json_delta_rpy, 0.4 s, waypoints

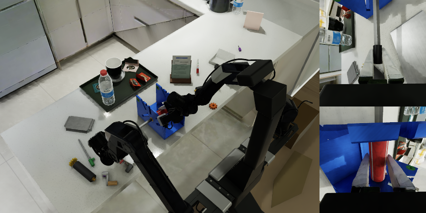R 416 21 72, 74 14 -66, 67 -3 74, 36. L 425 245 72, 46 -72 -52, -73 2 -68, 17. Camera -235 649 1148, 48 -45 -75, -69 -73 0

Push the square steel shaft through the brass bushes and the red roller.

{"right": {"position": {"x": -1.4, "y": 3.2, "z": -0.7}, "rotation": {"roll": 0.0, "pitch": 0.1, "yaw": 0.3}, "grip": 0.22}, "left": {"position": {"x": 2.7, "y": 3.1, "z": -0.3}, "rotation": {"roll": 0.1, "pitch": -0.1, "yaw": 0.2}, "grip": 0.03}}
